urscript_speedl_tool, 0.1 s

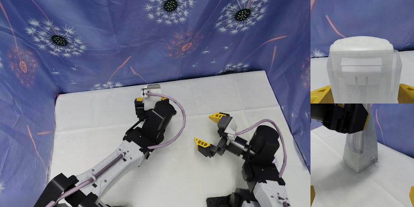R 166 647 220, -79 23 57, 59 2 80, 93. L -17 642 332, -6 44 90, 100 -1 7, 60. Camera 796, 0 90 44, 100 1 0

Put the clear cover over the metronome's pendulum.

speedl(in_tool([0.000, 0.000, 0.000, 0.00, 0.00, 0.00]), a=5) # right
rq_move(1) # right
speedl(in_tool([-0.004, -0.003, 0.002, 0.00, 0.00, 0.00]), a=5) # left
rq_move(106) # left
